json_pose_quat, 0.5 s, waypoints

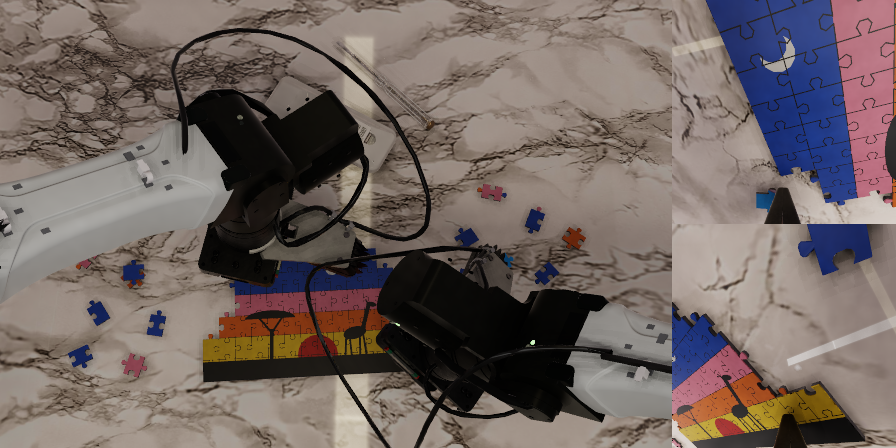R 163 -79 17, 19 36 -91, -56 -72 -40, 0. L 255 67 17, 3 4 -100, -98 20 -2, 0. Camera -2 -4 859, 32 -1 -95, 2 -100 2
{"right": {"position": [0.163, -0.079, 0.017], "rotation": [0.207, -0.928, 0.309, -0.031], "gripper": 0.000}, "left": {"position": [0.255, 0.067, 0.017], "rotation": [0.023, -0.632, 0.774, 0.004], "gripper": 0.000}}

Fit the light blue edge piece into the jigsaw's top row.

{"right": {"position": [0.160, -0.085, 0.012], "rotation": [0.190, -0.931, 0.312, -0.027]}, "left": {"position": [0.251, 0.070, 0.055], "rotation": [-0.001, -0.634, 0.773, 0.010], "gripper": 0.030}}
